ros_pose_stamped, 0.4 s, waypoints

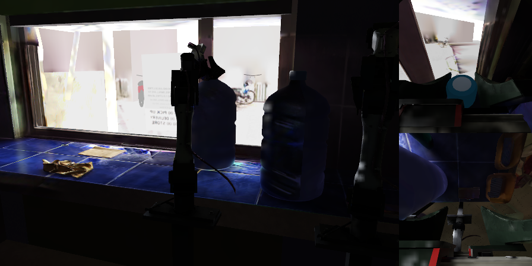R 275 -294 327, 49 -1 -87, 0 -100 1, 87. L 583 301 440, 80 -50 33, -54 -84 4, 63. Camera -852 -73 475, 93 30 -22, 31 -95 0
right_pose: {position: {x: 0.2748, y: -0.2941, z: 0.3267}, orientation: {x: 0.967, y: 0.003, z: 0.254, w: 0.007}}
right_gripper: {position: 0.0869}
left_pose: {position: {x: 0.5831, y: 0.3010, z: 0.4397}, orientation: {x: 0.561, y: -0.148, z: 0.778, w: 0.242}}
left_gripper: {position: 0.0631}

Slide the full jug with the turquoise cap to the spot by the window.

right_pose: {position: {x: 0.2749, y: -0.2940, z: 0.3269}, orientation: {x: 0.967, y: 0.003, z: 0.254, w: 0.007}}
right_gripper: {position: 0.0870}
left_pose: {position: {x: 0.5801, y: 0.3030, z: 0.4545}, orientation: {x: 0.547, y: -0.154, z: 0.791, w: 0.226}}
left_gripper: {position: 0.0636}
